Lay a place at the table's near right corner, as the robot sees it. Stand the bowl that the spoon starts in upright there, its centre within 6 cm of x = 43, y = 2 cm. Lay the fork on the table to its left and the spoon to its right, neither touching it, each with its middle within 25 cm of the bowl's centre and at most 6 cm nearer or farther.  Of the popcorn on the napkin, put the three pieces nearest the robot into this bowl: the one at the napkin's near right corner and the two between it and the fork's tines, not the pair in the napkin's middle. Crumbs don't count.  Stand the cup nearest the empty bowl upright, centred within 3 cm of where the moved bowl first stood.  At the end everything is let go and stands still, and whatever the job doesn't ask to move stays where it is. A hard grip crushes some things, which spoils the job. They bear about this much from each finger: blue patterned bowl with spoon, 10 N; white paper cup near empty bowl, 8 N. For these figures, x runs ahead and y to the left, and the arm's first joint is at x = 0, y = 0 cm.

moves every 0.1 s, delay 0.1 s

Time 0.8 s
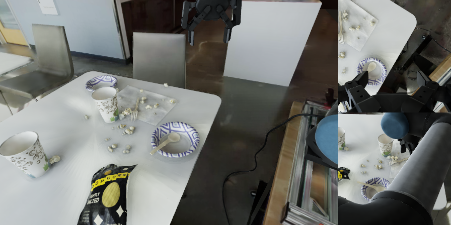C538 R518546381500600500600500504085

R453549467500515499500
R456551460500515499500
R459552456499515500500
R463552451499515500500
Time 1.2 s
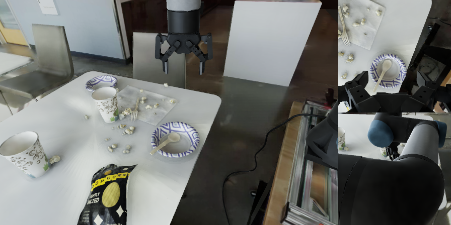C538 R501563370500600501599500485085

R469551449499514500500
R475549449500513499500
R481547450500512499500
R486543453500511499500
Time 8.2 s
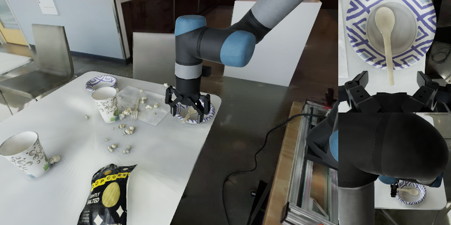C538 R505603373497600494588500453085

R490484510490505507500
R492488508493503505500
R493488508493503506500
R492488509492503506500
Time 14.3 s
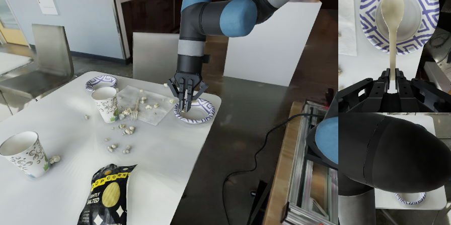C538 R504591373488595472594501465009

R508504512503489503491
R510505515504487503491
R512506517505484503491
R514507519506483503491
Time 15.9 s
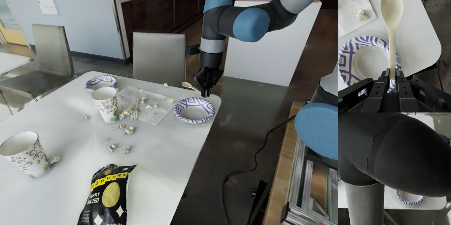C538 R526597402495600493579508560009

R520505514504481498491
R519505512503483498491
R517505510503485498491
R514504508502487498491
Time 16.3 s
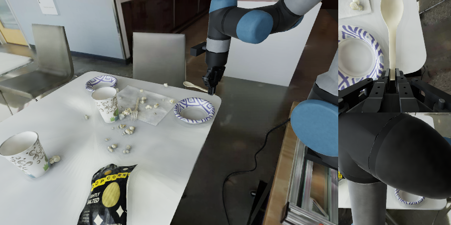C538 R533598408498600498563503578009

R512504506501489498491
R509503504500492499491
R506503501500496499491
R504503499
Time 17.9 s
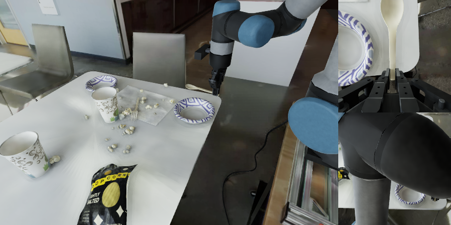C538 R537602410500600500552500585009

R500517499
R500517500
R500515500
R500511500
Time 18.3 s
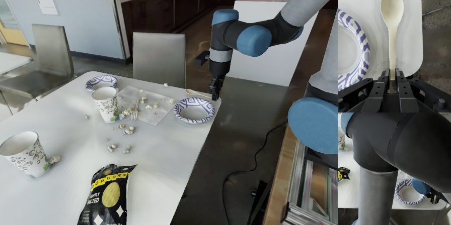C538 R537608410500600500552500585009

R500507499
R500504500
hold
R500500500500500500514
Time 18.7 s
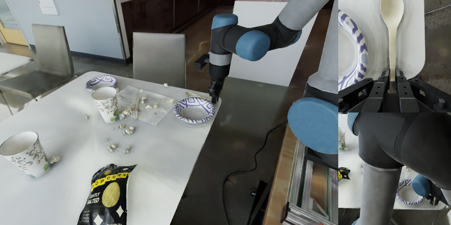C538 R537610410500600500552500585009

R500500500500500500513
R500500500500500500513
hold
R500494500
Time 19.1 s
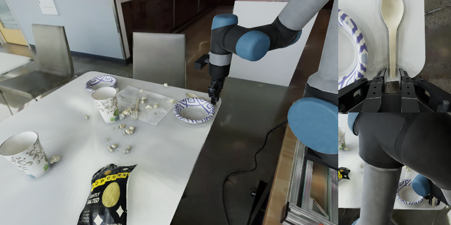C538 R537610410500600500552500585022

R500488500
R500483500
R500482501
R499481501
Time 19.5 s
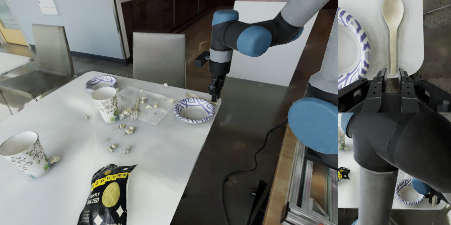C538 R537607410501600499552500585022

R499483502
R499485502
R499485502
R499489502
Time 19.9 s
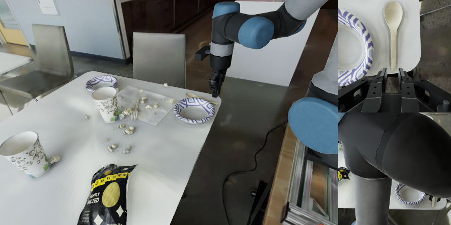C538 R537601410501600499552500585022

R499494502
R500498501
R500498501
R500498501
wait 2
R498499501
R494499503500502500500
R488498505500505500500
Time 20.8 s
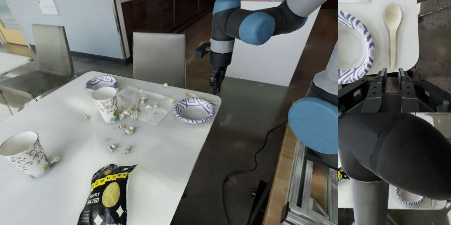C538 R537599410500600500552500585022

R482498508500508500500
R476497509500510500500
R470498510500512500500
R465498510500514500500
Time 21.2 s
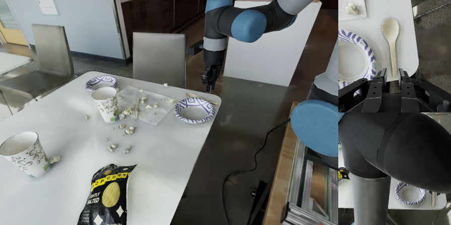C538 R530598413500600500560500580022

R460498510500516500500
R455498508499517500500
R451499506499518500500
R448501504499519500500
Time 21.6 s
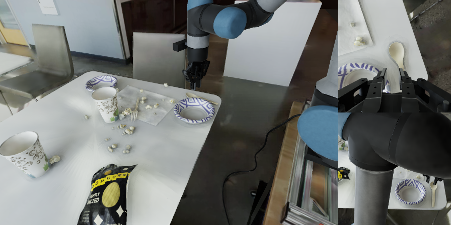C538 R515597417500600500575500566022

R445502502500520500500
R444502499500520500500
R443503495500520500500
R444504492499520500500
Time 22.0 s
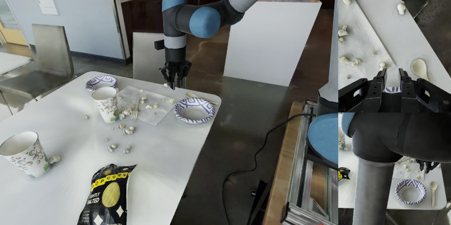C538 R495597418500600500589500545022

R445506490499519500500
R447506488499518499500
R450506486500517499500
R455506484500516499500
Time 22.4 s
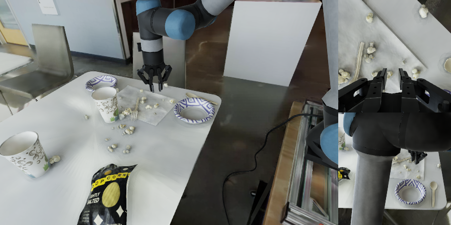C538 R476598414500600500597500523022

R460507484500514500500
R466507485499511500500
R472506487499509500500
R480505489500507500500
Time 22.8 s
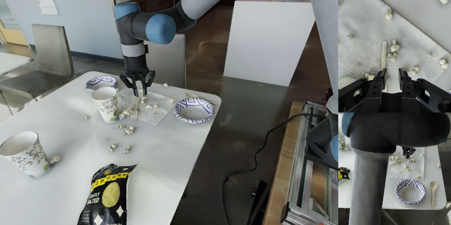C538 R462599409500600500600500506022

R487504493500505500500
R494503496
R498503499
R500503498
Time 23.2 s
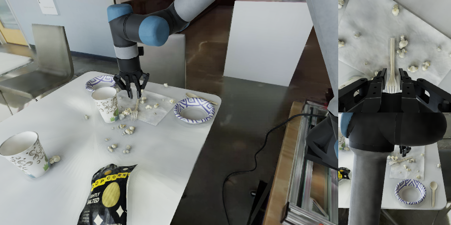C538 R457600407500600500600500500022

R500503498
R500503498
R500502499
R500502499
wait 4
R499506500
R499512499
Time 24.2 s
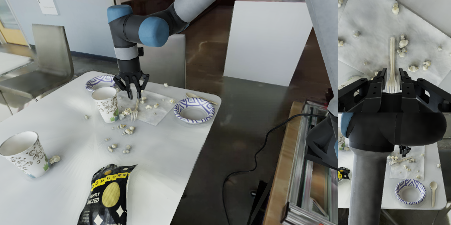C538 R457600407500600500600500500022

R499517499500501500500
R499513499
R499513500
R500513500
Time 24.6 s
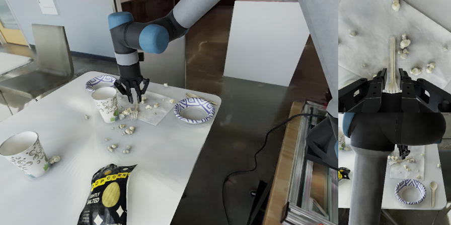C538 R457605407500600500600500499022

R500516500
R500511500
R500508500
R500504500
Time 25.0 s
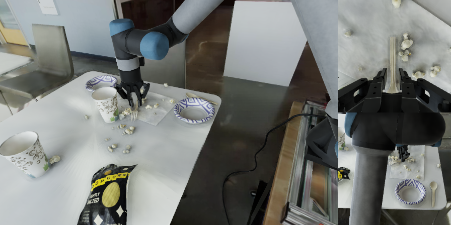C538 R457610406500600500600500499022

R500503500
hold
R500501500500500500478
R500500500500500500478
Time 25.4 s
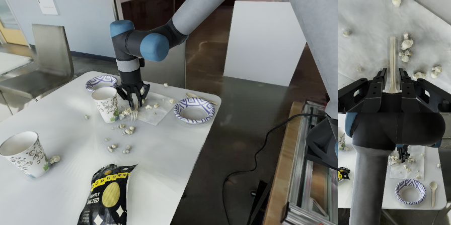C538 R457611406500600500600500499022

R500500500500500500479
R500500500500500500492
R500500500500500500491
R500500500500500500491
R500495500
R500490500
R500485500
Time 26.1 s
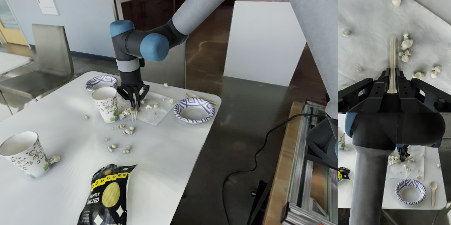C538 R457610406500600500600500499009

R499482501
R499480501
R499478502
R499478502
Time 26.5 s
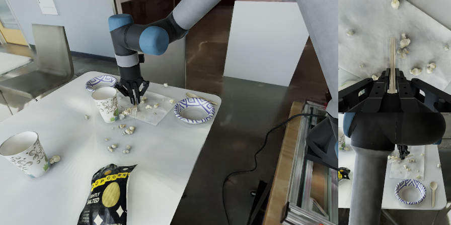C538 R457606406500600499600500499009

R498482502
R498488502
R498493502
R498494502
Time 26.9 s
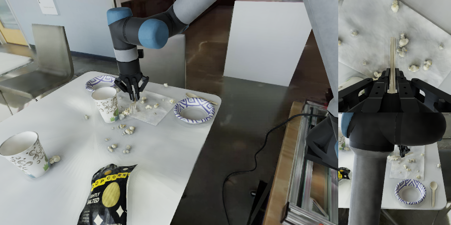C538 R457602406500600499600500499009

R498495502
R499496501
R500498500
hold
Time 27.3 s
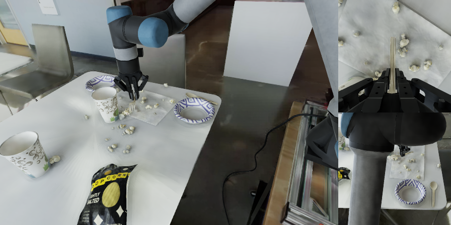C538 R457600406500600500600500499009

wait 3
R502500498500499500491
R507499493500494500491
R514498485500488500491
R521498476500481500491
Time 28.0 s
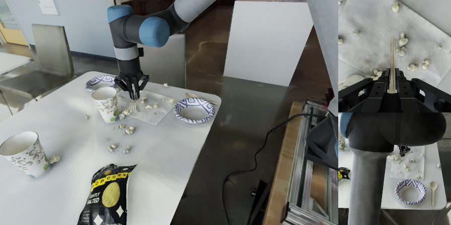C538 R458600405500600500600500504009

R527498469500477500491
R533498464500473500491
R537498460500470500491
R540499458500468500491
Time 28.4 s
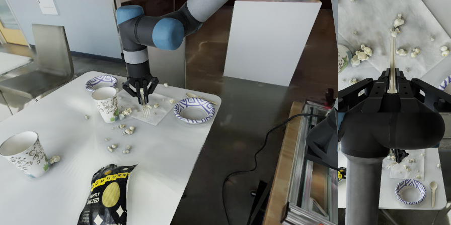C538 R469599394500600500595500532009

R542500457500467500491
R543502459500468500493
R542503461500470500492
R538503465500474500492
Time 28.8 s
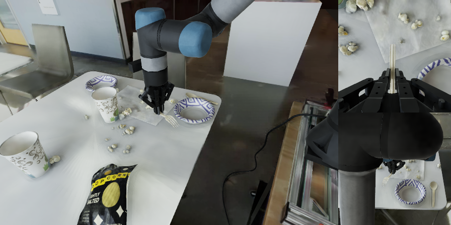C538 R484599379500600500574500567008

R533503470500478500492
R525503478500483500492
R516503486500489500491
R507502493500495500491
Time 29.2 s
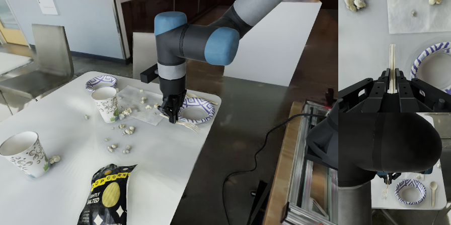C538 R495600370500600500554500584009

R502501498500499500491
hold
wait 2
R498506500
R496511502
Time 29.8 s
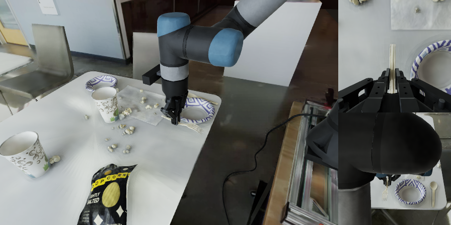C538 R496600369500600500552500585009

R495516503
R495516503
R495517503
R495517504
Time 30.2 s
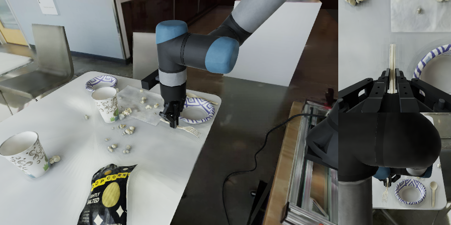C538 R495605370500600500552500585009

R495516504
R496512502
R498509501
R499505501
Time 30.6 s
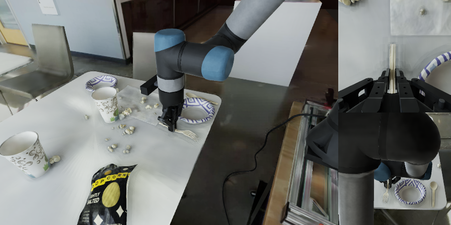C538 R493610370500600500552500585009

R500503501
R500502500500500500514
R500502500500500500511
R500502500500500500511
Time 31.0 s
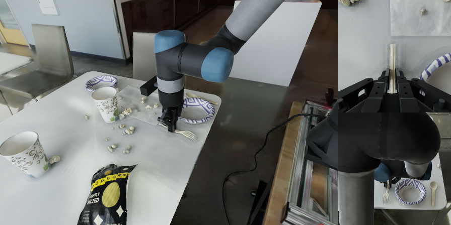C538 R493610371500600500552500585014

hold
R500495500
R500489500
R500483500
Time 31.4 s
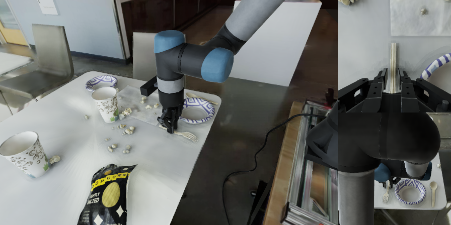C538 R493610370500600500552500585020

R500483501
R499482501
R499485501
R499485501500500500510
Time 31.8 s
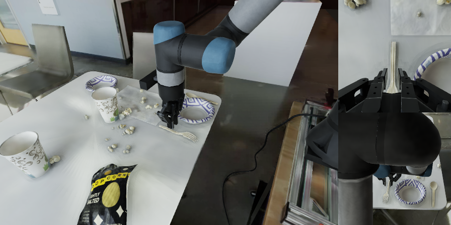C538 R494604370500600500552500585020

R499485501500500500510
R498489501500500500509
R498494501
R499498501
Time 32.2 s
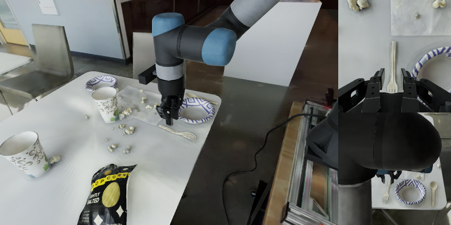C538 R494601370501600499552500585030

R499498500
R499498500
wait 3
R496499505500498500500
R486499517500493500500
R473499534500486500500
R463500549500480500500
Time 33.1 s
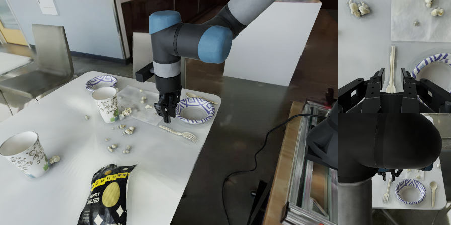C538 R490599374500600500547500588030

R458501559500477500500
R459503562500476500500
R464505559500478500500
R473506549500482499500
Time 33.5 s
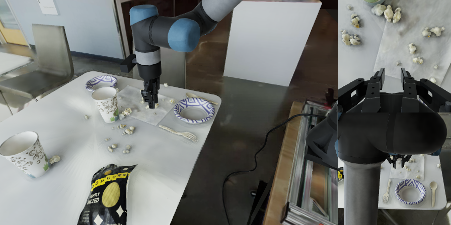C538 R475599395500600500521500598030

R484505533500488499500
R494504515500495499500
R500504504
R501504500
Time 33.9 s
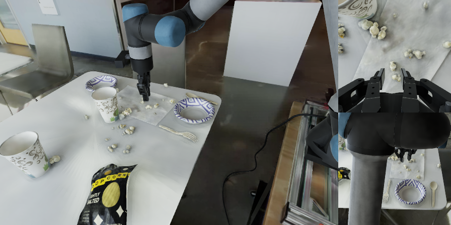C538 R469600405500600500507500600030

R501504500
R501503500
R501502500
hold
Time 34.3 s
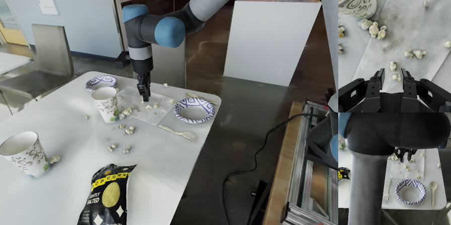C538 R469600405500600500508500600030

hold
R500507500
R500513500
R500517500
R501511500
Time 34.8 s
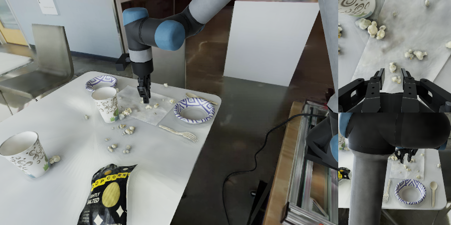C538 R469603406500600500508500600030

R501512500
R501513499
R501517499
R501511499
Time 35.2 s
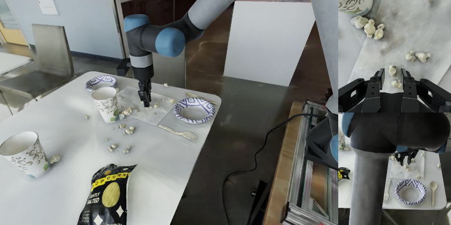C538 R469607406500600500508500600030

R500508499
R500505499
R501504499
hold
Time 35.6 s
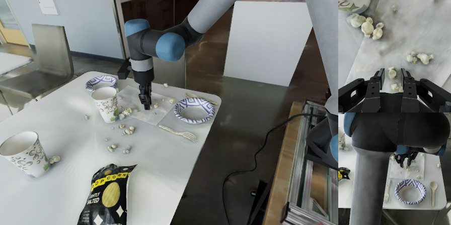C538 R469610406500600500508500600030

R501501499500500500470
R500500500500500500470
R500500500500500500472
R500500499499500500487
